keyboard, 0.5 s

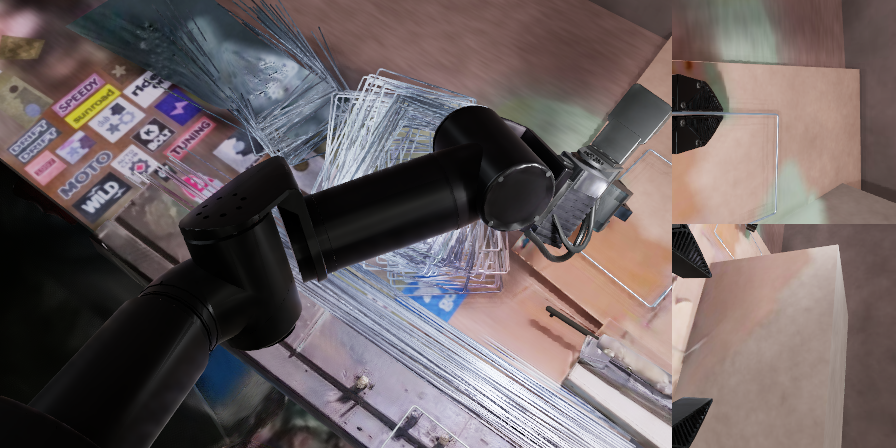R 532 660 64, 37 28 88, 92 0 -39, 103. L 358 820 512, 50 71 49, 69 0 -72, 3. Camera 882, 0 87 49, 100 -1 0

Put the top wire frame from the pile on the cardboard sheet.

L> f8 x3
